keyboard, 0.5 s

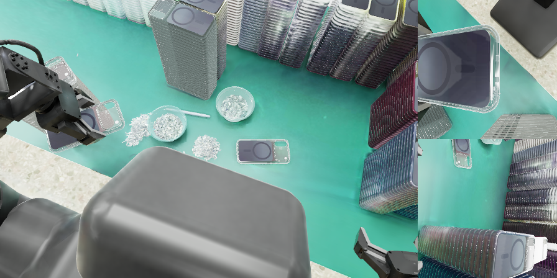R 358 644 69, 8 58 81, 99 0 -11, 107. L -237 572 277, 34 93 13, -39 1 92, 75. Camera 854, 0 92 38, 100 0 0

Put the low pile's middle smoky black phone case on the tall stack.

L> a62 r30 w27 q7 x14
